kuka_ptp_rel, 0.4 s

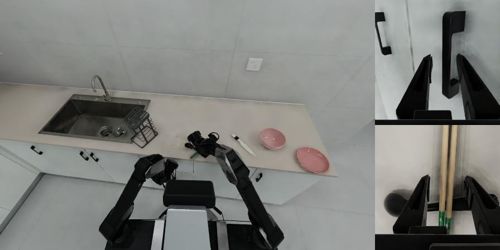R joints 40 143 -110 33 -23 82, 452 -68 25, 55 -7 -84, -65 -66 -37, 36. L joints -36 147 -47 -45 34 -113, 391 181 -128, 68 19 -71, 73 -8 68, 26. Camera -97 -12 903, 64 4 -76, 4 -100 -2

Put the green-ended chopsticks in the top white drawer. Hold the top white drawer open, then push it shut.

R: PTP_REL {A1 -0.06, A2 -0.25, A3 0.61, A4 -0.63, A5 0.24, A6 -0.78}
R: GRIP(0.0)
L: PTP_REL {A1 0.07, A2 0.01, A3 -0.16, A4 -0.08, A5 -0.02, A6 0.05}
L: GRIP(0.0)
